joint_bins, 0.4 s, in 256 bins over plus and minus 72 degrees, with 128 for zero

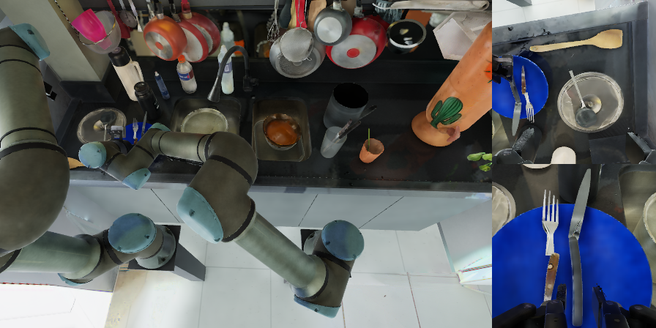R joints 153 -42 71 -140 -121 237, 375 431 66, 59 2 -81, 2 -100 0, 28. L joints 120 -96 94 -99 -99 40, 384 629 355, 24 -4 -97, 17 99 0, 87. Camera -175 -47 972, 47 3 -88, 4 -100 -2

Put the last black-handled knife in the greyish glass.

125 134 126 123 129 125 81 128 128 128 128 128 128 253
